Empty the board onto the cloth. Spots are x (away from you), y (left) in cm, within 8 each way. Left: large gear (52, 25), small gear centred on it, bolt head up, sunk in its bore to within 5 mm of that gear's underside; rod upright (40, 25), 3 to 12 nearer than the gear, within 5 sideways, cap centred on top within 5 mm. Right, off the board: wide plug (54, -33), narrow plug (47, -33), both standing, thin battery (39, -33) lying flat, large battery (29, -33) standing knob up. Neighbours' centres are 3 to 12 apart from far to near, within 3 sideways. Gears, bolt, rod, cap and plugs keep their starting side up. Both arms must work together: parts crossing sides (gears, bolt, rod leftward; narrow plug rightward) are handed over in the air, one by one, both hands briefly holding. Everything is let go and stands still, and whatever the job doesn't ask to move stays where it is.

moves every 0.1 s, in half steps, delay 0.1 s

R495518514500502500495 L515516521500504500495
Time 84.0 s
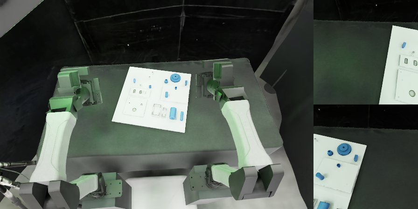C559 R550670370495566575600497509073 L424667360494566575600501508074

R488534527498506500495 L528532542498508500495
R486542531498506500500 L531540548498510500500
R486564537494508500496 L533554556496510500496
R490574537492510500495 L533556560496510500493
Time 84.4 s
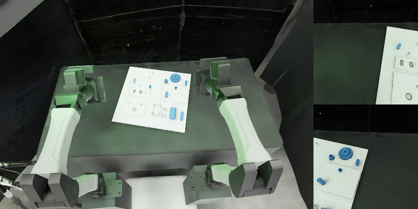C559 R548672374495564576600498508066 L429670367498566575600501502065

R490574537492512500500 L535558560496510500500
R488574539492512502496 L537564562496510500496
R488572541494512502493 L539562562496512500493
R490570539494512502500 L537556560498512500500
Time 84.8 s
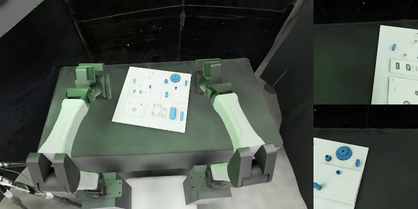C559 R545680380498566575600498504053 L434679376502568574600501496053

R490572539494512500496 L538556564498512500496
R488574539494512500493 L540550568500514500492
R488572537494512500500 L540540568502514500500
R488576535494512500496 L542540570504514500496
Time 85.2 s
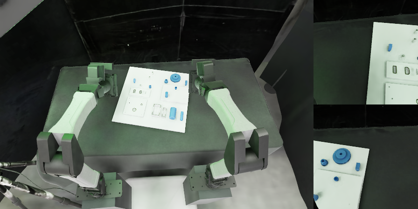C559 R543688387501567574600499500052 L440688385506570571600501491052

R490576535494512500493 L544544571502516500493
R490572535494512500500 L544544567502516500500
R490568539494512500496 L544548567500516498496
R488562543496512500494 L546550565498516498492
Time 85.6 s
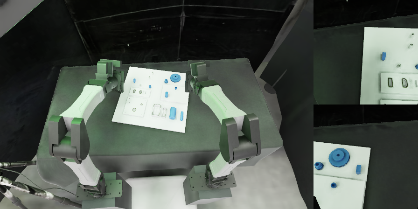C559 R541698393504569572600499496041 L446694395510570571599502485039

R485548547498512500500 L545546563498516498500
R483532551500512502496 L545542559498516500496
R485522549502510502494 L539536548498514500493
R488520543500510500500 L536530542498512500500
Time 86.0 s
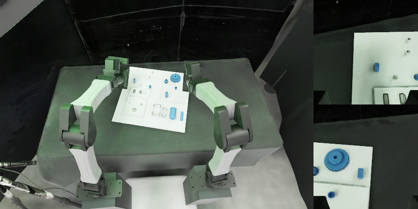C559 R538703400506570571600500491030 L452700405514570570598502479030

R490522532498508500500 L530528536498510500500
R493526524496506500500 L525528527496510500500
R495526514496506500500 L519528517494508500500
R497526510494506498500 L517528511494508500500
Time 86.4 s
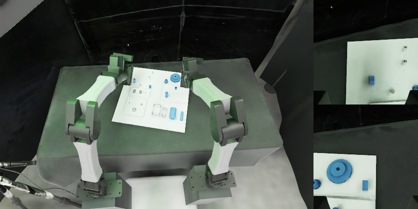C559 R536704405508569572599501489035 L455700411516568571597502476032

R497524510494506498500 L516530507492508500500
R495524512494504498500 L518532507492508500500
R498526508494504498500 L518534507490508501500
R498530506492504498500 L518536503490506501500
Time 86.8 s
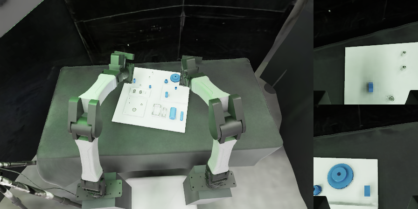C559 R535703408508568573599501488035 L456700414518567572597502474032

R498530502492504498500 L516536499488506501500
R500528498492502498500 L511536491488506501500
R500528494492502498500 L507534488488504501500
R502526492492502498500 L505534486488504501500
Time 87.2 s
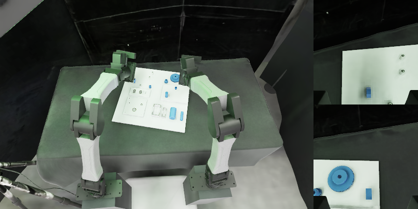C559 R535704409509568572599501487035 L458701416519567572596502473032

R502526492492502498500 L505534486488504501500
R502526492492502498500 L505534486488504501500
R502524494492502498500 L505530488490502499500
R500518494494502498500 L505520490492502500500
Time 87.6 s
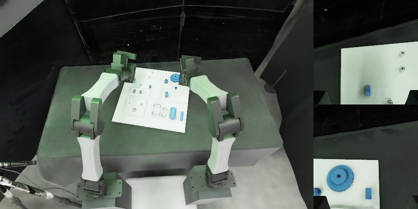C559 R535706408510569571599500486035 L458704415519570569596502472032

R500510494 L502508496
hold
L500496502
L500496504
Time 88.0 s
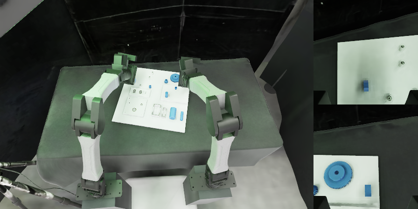C559 R535708408510571570599499486035 L458705414520571567596501471032

L500498502
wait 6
R505504514 L503502516502498500500
R510512529 L506506530502494500500
R514518541 L510512543502492500500
R514528543 L510518539500492502500
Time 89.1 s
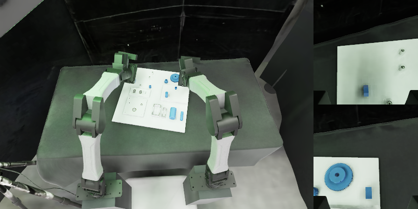C559 R535708410511570570599500485035 L460705418520570569596501471032

R512526533 L505518522498492502500
R509526527 L499522512496492502500
R503520524502494502500 L494522506496492502500
R501518524502494502500 L494522506496492502500
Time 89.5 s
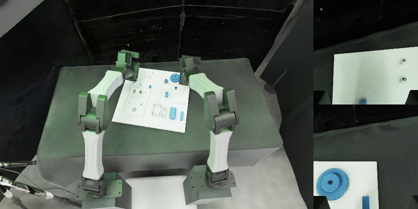C559 R537712413512572569599499484035 L462707422519569569596501472032

R501518522502494502500 L494522506498494502500
R503518522504494500500 L496522506498494502500
R501518522504496500500 L496520508
R501514520 L495514510
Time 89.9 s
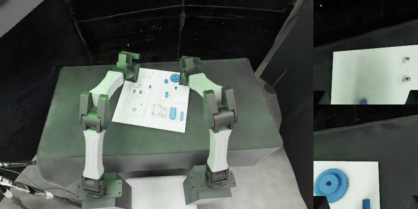C559 R537714415511572569599499485035 L461711422518571568596501473032

R503516518 L497510510
R503514518 L497506512
R503510518 L497502512
R503508516 L497502512
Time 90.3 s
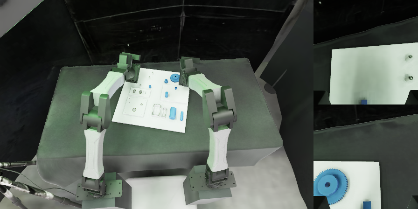C559 R537716415511572569599499485035 L462713422518571568596501473032

R503506516 L497502510
R503504514 L498500508
R503504514 L496500508
R503504514 L496500508
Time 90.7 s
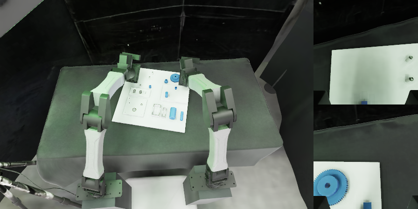C559 R537716415511572569599499485035 L462713423518571568596501473032

R503504512 L496500506
R502502508 L498500504
R498500504
hold
